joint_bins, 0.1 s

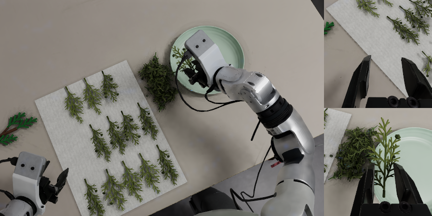R joints -45 -41 18 6 60 67 -6, 398 -141 91, 67 27 -69, 37 -93 -1, 25. L joints 6 80 4 -9 -53 33 -40, 283 231 88, 55 -49 -67, -66 -75 1, 42. Camera 89 54 926, 27 -11 -96, -36 -93 0

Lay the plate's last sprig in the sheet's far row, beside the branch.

126 123 136 124 124 124 143 0 128 128 128 125 127 129 129 132
